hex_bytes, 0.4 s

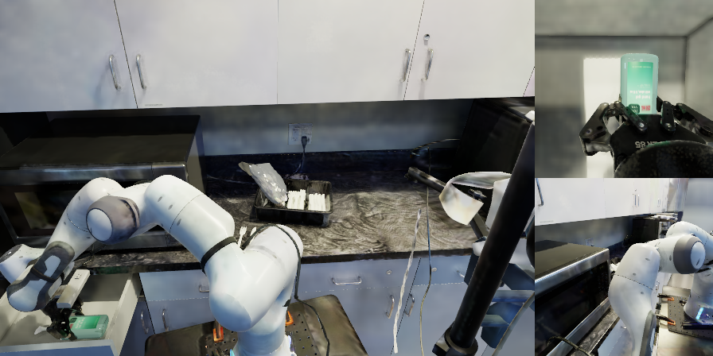R -620 969 679, 28 96 0, 7 -2 -100, 68. Camera 818, 0 50 86, 100 0 0

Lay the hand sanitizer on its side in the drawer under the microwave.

8768297AB7D681980CACE
